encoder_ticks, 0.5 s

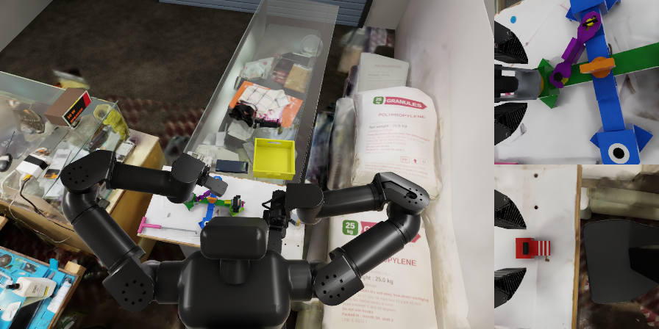R joints -117 -60 112 -156 -5 12 77, 210 -127 53, 0 1 -100, 15 99 1, 47. L joints -122 43 -116 -139 16 70 -76, 371 191 73, 10 24 -97, -93 37 0, 48. Camera -159 -7 1091, 55 -3 -84, -2 -100 3
712,1369,3328,271,1990,2188,2929,47,655,2533,726,465,2225,2842,1180,48

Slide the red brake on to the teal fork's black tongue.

744,1382,3377,270,2067,2203,2906,48,633,2529,743,464,2237,2841,1155,50
